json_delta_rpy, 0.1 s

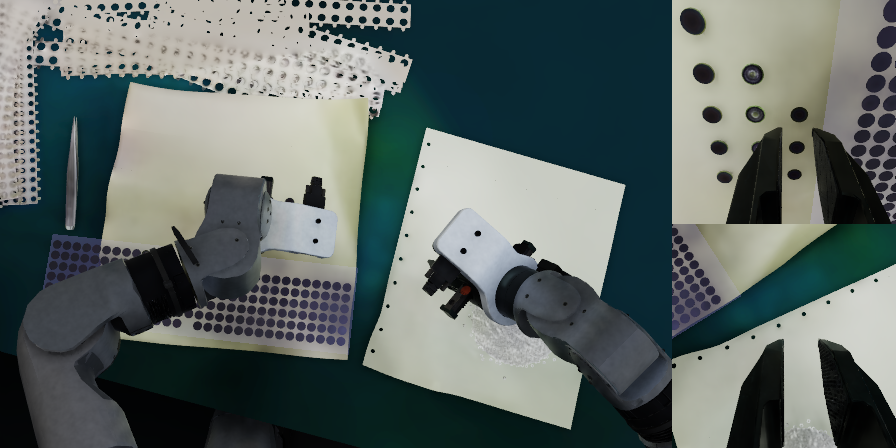R 252 -110 86, 41 50 -77, 77 -64 -1, 18. L 279 84 21, -1 1 -100, -99 11 1, 15. Camera 149 -1 864, 17 0 -98, 0 -100 0

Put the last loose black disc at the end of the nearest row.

{"right": {"grip": 0.23}, "left": {"position": {"x": -1.2, "y": 12.9, "z": 2.5}}}
